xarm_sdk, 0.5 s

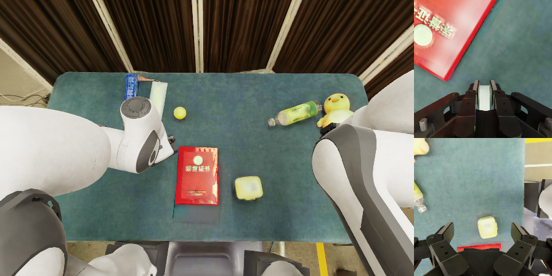R 322 -257 307, -3 1 -100, -100 0 3, 85. L 382 204 67, -2 1 -100, -62 79 2, 16. Camera 144 13 850, 37 3 -93, 10 -99 1
right.set_servo_cartesian([322.5, -257.0, 306.6, 178.5, 0.3, -90.2])
right.set_gripper_position(849)
left.set_servo_cartesian([382.3, 203.9, 67.1, 179.0, -0.5, -141.8])
left.set_gripper_position(157)

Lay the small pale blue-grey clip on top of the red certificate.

left.set_servo_cartesian([348.3, 117.1, 68.2, 179.9, 0.1, -141.3])
left.set_gripper_position(5)
